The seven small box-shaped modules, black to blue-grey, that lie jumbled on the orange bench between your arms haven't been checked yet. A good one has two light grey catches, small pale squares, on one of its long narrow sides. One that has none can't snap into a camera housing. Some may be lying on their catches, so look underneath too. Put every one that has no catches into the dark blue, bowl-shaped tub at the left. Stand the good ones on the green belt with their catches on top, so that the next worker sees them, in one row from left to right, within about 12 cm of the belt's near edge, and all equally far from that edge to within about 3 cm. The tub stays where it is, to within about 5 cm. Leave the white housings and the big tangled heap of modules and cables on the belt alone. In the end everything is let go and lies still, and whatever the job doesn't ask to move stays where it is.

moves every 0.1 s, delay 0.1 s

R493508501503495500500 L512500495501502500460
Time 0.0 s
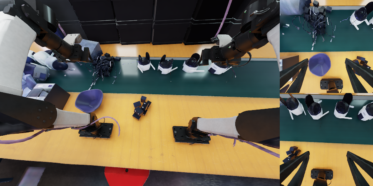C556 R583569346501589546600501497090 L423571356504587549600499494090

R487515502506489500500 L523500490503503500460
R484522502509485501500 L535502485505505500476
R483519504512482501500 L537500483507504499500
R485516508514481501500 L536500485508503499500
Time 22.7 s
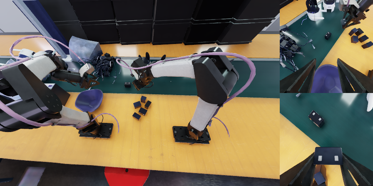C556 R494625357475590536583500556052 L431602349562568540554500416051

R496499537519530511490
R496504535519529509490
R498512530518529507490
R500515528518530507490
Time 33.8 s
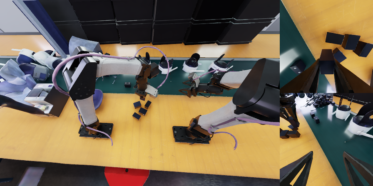C556 R567616347429551549558502582073 L502628332505600494463497407030

L504486503502500497490
L505486504503500497490
L505488503503500497490
L503492502502500497490
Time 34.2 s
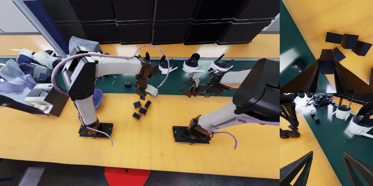C556 R567616347429551549558502582073 L503626333506600495463498407030

L501497501
hold
L500502500
L500502500
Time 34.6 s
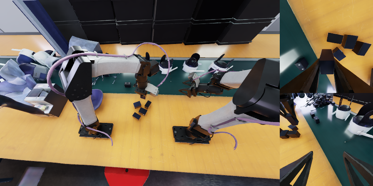C556 R567616347429551549558502582073 L503624333508600497463500407030

L500502500
L500502500
L500502500
L500502500
L500502500
L500502500
L500502499
L500502499
L499502499
L499502499
L487500499499497501490
L476497498499494500490
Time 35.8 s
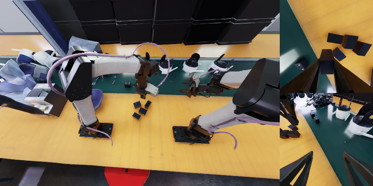C556 R567616347429551549558502582073 L503625333508600497463500407030

L464491498500490500490
L459484501501487498490
L460482502502486498490
L459484500501486499490
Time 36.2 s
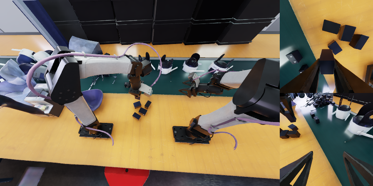C556 R567616347429551549558502582073 L492623332508600497471499404030

L457486498500486500490
L456487497499487501490
L455486496499487501490
L455487495498487501490
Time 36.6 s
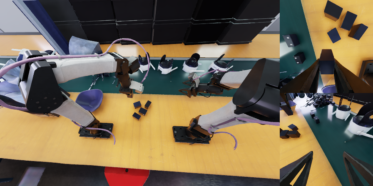C556 R567616347429551549558502582073 L479619333510599500485502401030

L455488494498487501490
L454488493498488501490
L455489492498489501490
L456489492497490501490
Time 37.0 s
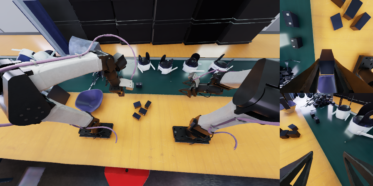C556 R567616347429551549558502582073 L465615333510599502502502400030

L456491492497490501490
L455492491497490501490
L456493490497491500490
L457494490497491500490
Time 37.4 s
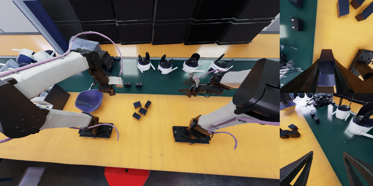C556 R567616347429551549558502582073 L450612333509599504517503401030

L457495491497492500490
L459497490496492500490
L459500490497492499490
L460502491497492499490
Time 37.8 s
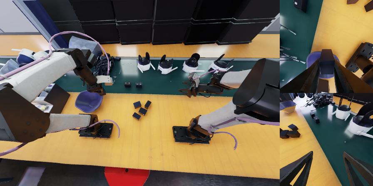C556 R567616347429551549558502582073 L435610332508600505532502405030

L461504491498493498490
L463509493498493498490
L464516494498493498490
L466520496499493498490
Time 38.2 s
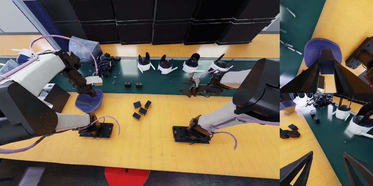C556 R567616347429551549558502582073 L421612330508600505545501411030

L471528500500493498490
L476533502501493499490
L481535504501493499490
L486525506502495500490
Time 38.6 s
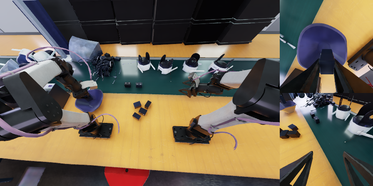C556 R567616347429551549558502582073 L411621328509600503554498416030

L490521508503496500490
L494519507503497500490
L496521504501497499490
L497519503501497499490
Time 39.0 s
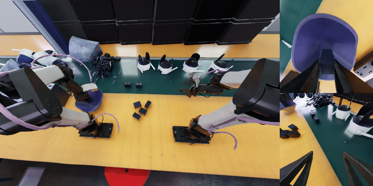C556 R567616347429551549558502582073 L409628328508600505558499418030

L497515504501497499490
L498512504501497499490
L498511503501497499490
L499512502500497499490
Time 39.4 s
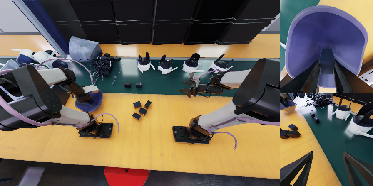C556 R567616347429551549558502582073 L408632329507600506559500419030

L500512501500497498490
L500511501500497498490
L500507500500497498490
L500504500
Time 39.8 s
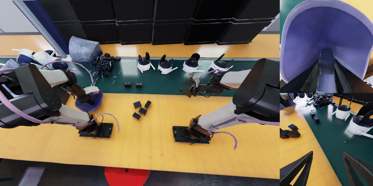C556 R567616347429551549558502582073 L408635329507600506560501420030

L500503500
L501503500
L502503499
L502502499
